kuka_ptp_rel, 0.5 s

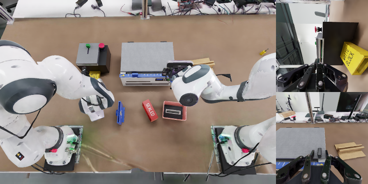R joints 43 1 12 -143 -90 141 132, 393 -153 181, 76 0 -66, -1 -100 -1, 44. L joints -43 27 -8 -156 107 86 -93, 425 403 129, 94 33 1, 1 0 -100, 1. Camera -14 35 938, 32 2 -95, 0 -100 -2

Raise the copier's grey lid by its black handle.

R: PTP_REL {A1 -0.03, A2 -0.24, A3 -0.02, A4 -0.19, A5 -0.09, A6 0.08, A7 0.14}
R: GRIP(4.7)
L: PTP_REL {A1 0.03, A2 0.33, A3 0.05, A4 0.20, A5 0.10, A6 0.01, A7 -0.05}
L: GRIP(0.4)
